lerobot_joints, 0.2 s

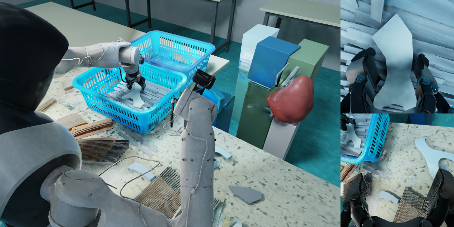R joints -19 -26 63 -110 3 28 77, 481 -249 319, 65 46 -61, 31 -89 -34, 104. L joints 154 85 -126 -36 -66 39 -53, 657 218 130, 32 16 -93, 43 -90 0, 57. Camera -126 -639 888, 60 49 -64, 63 -78 0
{"right_j1.pos": -19.0, "right_j2.pos": -26.0, "right_j3.pos": 63.0, "right_j4.pos": -109.9, "right_j5.pos": 3.1, "right_j6.pos": 27.6, "right_j7.pos": 76.7, "right_grip.pos": 87, "left_j1.pos": 154.2, "left_j2.pos": 84.8, "left_j3.pos": -126.2, "left_j4.pos": -36.1, "left_j5.pos": -65.8, "left_j6.pos": 39.0, "left_j7.pos": -53.0, "left_grip.pos": 47}

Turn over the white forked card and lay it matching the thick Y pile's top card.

{"right_j1.pos": -19.0, "right_j2.pos": -26.0, "right_j3.pos": 63.0, "right_j4.pos": -109.9, "right_j5.pos": 3.1, "right_j6.pos": 27.6, "right_j7.pos": 76.7, "right_grip.pos": 87, "left_j1.pos": 154.4, "left_j2.pos": 84.7, "left_j3.pos": -126.3, "left_j4.pos": -36.1, "left_j5.pos": -65.9, "left_j6.pos": 39.0, "left_j7.pos": -53.2, "left_grip.pos": 39}
